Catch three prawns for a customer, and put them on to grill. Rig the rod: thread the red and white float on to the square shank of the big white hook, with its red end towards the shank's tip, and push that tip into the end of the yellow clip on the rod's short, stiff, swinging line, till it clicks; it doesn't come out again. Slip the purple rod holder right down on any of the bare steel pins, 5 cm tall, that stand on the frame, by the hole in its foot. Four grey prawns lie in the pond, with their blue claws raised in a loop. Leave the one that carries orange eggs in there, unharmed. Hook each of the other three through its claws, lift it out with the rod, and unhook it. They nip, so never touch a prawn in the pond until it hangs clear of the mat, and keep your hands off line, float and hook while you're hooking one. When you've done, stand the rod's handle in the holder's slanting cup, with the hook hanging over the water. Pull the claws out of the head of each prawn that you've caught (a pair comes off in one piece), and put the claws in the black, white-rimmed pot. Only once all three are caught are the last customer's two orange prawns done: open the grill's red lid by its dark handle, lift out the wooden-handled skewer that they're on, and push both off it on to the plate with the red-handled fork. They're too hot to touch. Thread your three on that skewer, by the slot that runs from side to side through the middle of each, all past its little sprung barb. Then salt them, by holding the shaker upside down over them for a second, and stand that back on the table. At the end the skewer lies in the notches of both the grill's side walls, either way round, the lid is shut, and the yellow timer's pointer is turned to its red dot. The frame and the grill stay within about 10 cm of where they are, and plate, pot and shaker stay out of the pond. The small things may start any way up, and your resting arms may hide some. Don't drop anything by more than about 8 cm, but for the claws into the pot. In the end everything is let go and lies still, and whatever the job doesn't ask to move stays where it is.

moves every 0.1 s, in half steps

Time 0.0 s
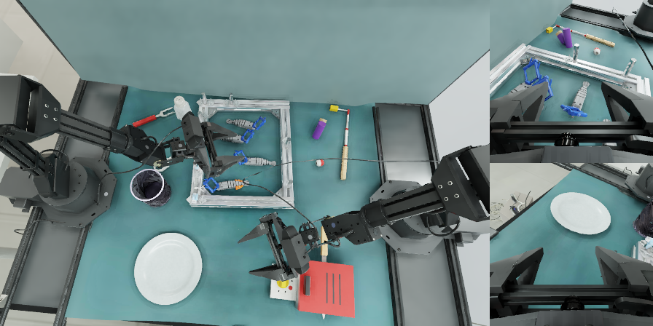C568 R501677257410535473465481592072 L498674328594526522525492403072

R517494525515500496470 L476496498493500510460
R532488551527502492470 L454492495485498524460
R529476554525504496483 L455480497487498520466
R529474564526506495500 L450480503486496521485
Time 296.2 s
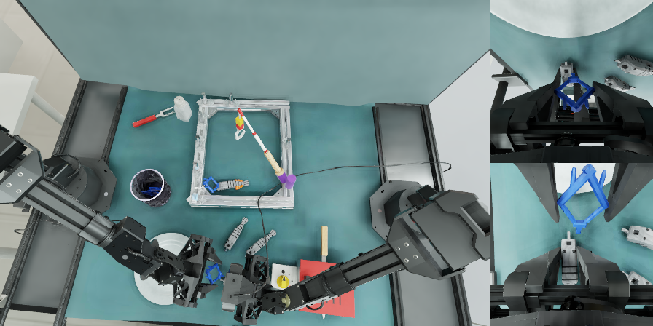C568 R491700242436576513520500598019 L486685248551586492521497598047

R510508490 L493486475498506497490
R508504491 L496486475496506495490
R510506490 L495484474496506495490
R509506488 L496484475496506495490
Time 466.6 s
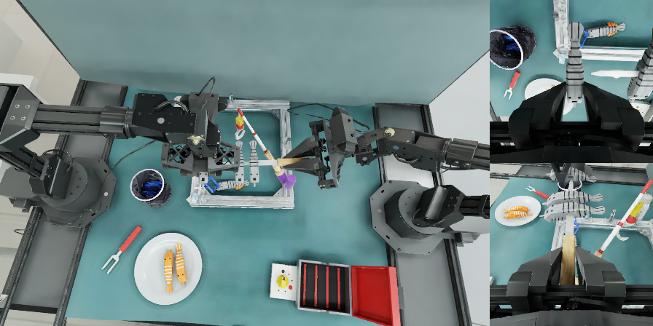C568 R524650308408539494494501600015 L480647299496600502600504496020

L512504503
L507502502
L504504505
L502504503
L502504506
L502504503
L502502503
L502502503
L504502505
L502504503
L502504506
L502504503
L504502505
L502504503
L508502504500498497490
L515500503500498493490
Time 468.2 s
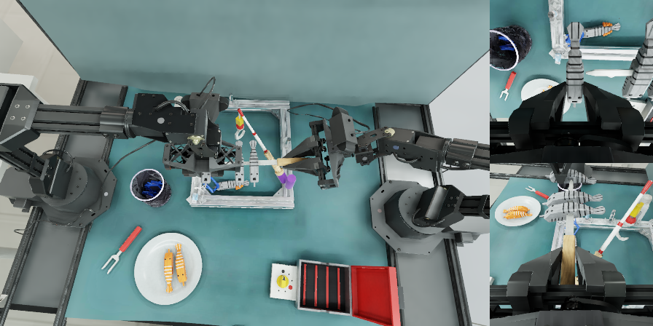C568 R524650308408539494494501600015 L481648299498600502600502496020

L520502503500498490490
L522502503500498490490
L516500501500498493490
L508500504
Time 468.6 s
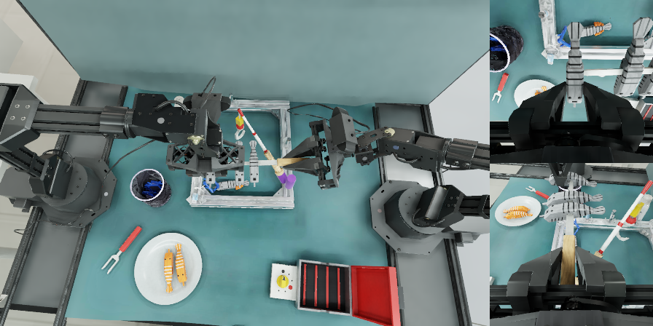C568 R524650308408539494494501600015 L484648298503600502600497496020

L505502504
L504502502
L504502502
L504502502
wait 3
L511502501
L520502503
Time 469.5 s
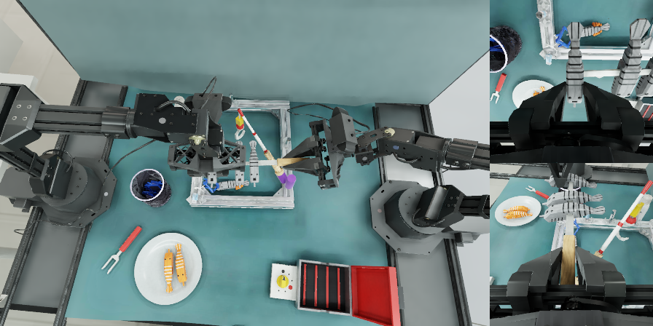C568 R524650308408539494494501600015 L485648299503600501600497496020

L524500502
L524496502500498500490
L521498501
L520496503497496500490
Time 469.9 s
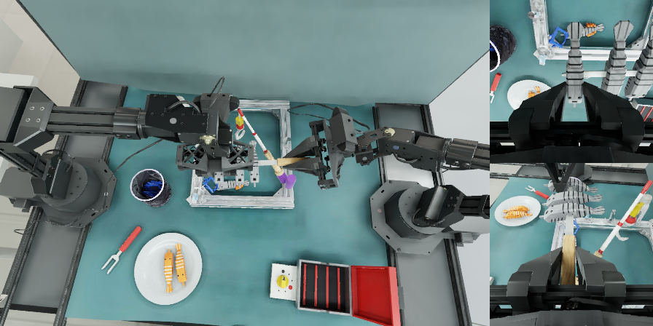C568 R524650308408539495495501600015 L489648299503600501600497497020

L520496503
L520496500
L517496499
L511498501
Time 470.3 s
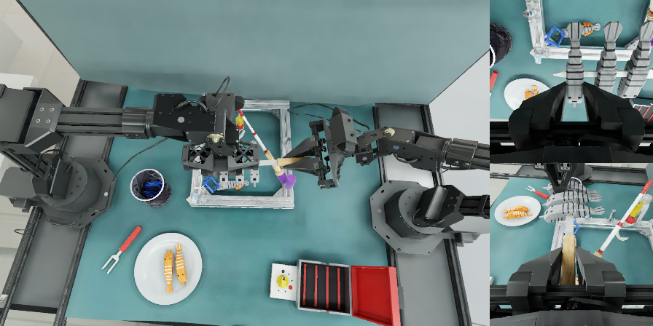C568 R524650308408539495495501600015 L491648299503600500600497498020

L506496501
L504496502
L504498502
L503496500
hold
hold
hold
L502498503
L503496500
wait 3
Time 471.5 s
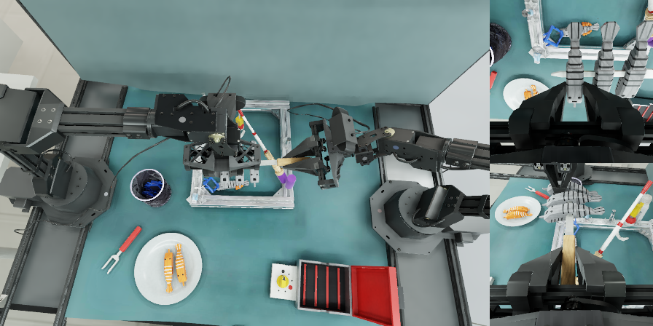C568 R524650308408539494495501600015 L491648299503600500600497498020

L501498502500498500514
L502498499500498500508
hold
hold
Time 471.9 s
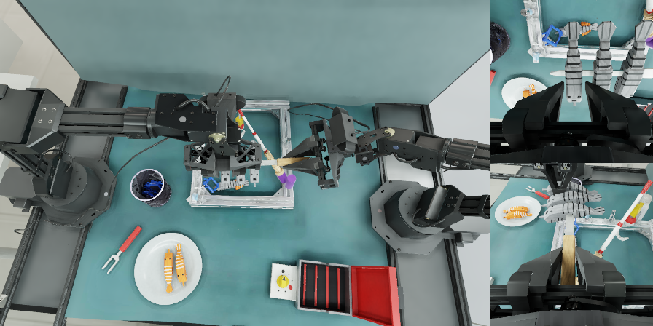C568 R524650308408539495495501600015 L492648299503600500600497499027

hold
hold
L498480504
L500460507
L493454510500500493500
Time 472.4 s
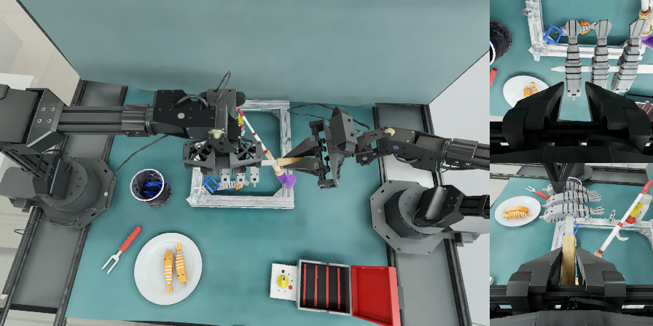C568 R524650308408539495495501600015 L492644299503600500600497500027

L487458515502500486500
L476470518502500476500
L469480519501500472500
L469492516501502474500
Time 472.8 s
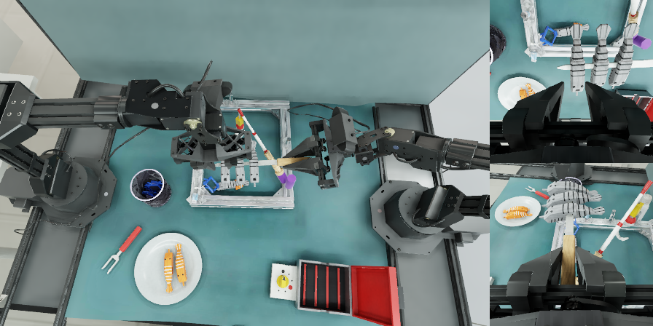C568 R524650308408539495495501600015 L489640301516599500599484500027

L479496511501500484500
L482498509500502487500
L480502510500502487500
L479500511501500484500
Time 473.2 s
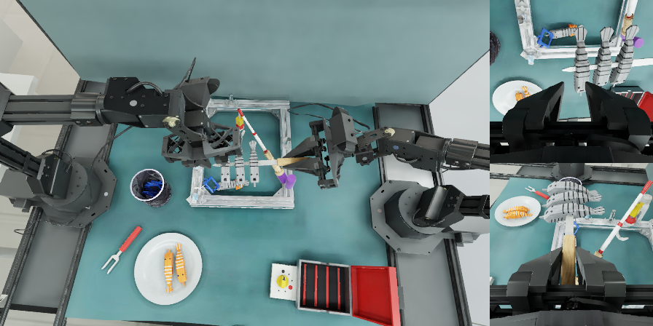C568 R524650308408539495495501600015 L487639302525597500597475500027

L477500513502500483500
L479500511502500483500
L484502509501500489500
L489504509
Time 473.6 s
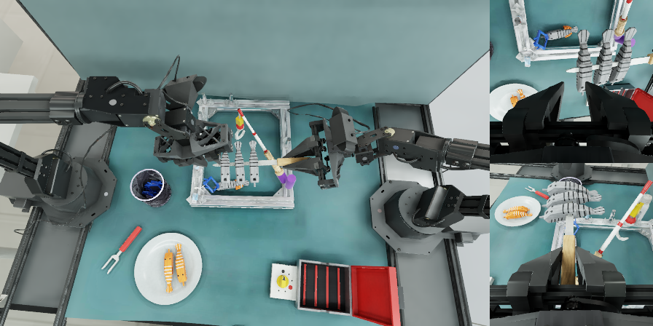C568 R524650308408539495495501600015 L485638302534594500594466500027

L490504507
L494504505
L494504505
L495504506
L494504505
L494504505
L494504505
L494504505
L494504505
L494504505
L494504505
L494504505
L495504506
L494504505501502502473
